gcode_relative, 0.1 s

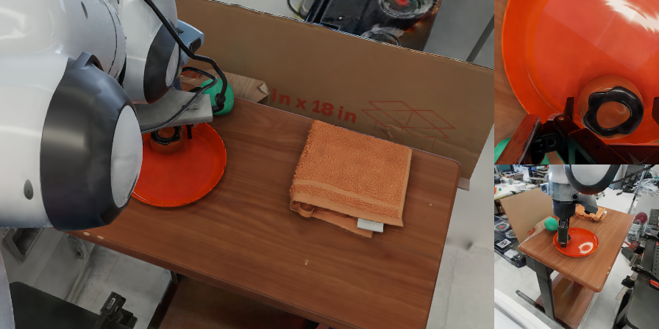R 630 210 17, 0 0 -100, -56 83 0, 77. Camera 98 -184 874, 52 24 -82, 42 -91 0

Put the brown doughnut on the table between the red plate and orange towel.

G91 G1 X0.0 Y0.0 Z0.0 A0.0 B0.0 C0.0 S36.1
